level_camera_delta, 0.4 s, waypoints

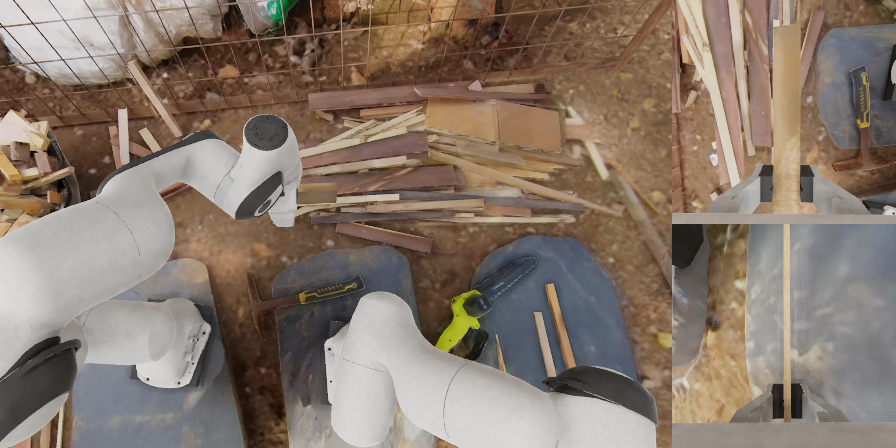R 462 1073 -330, -37 93 4, 92 36 17, 4. L -112 842 279, -1 100 0, 4 0 -100, 20. Camera 1098, 0 97 23, 100 0 0

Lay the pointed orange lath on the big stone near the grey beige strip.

R511503502502499496496 L500500500500500500480
